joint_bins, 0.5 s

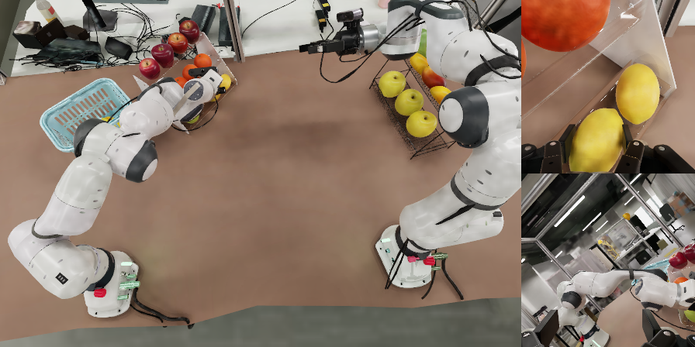R joints -3 15 7 -110 89 87 -84, 558 -206 447, -13 99 3, 75 12 -66, 89. L joints -43 60 18 -81 17 173 -52, 756 138 41, 61 -8 -79, -4 -100 8, 57. Camera -160 -21 1158, 40 -2 -92, -9 -100 -2

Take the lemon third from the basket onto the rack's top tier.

128 129 129 121 136 127 129 254 125 118 129 120 129 125 128 45
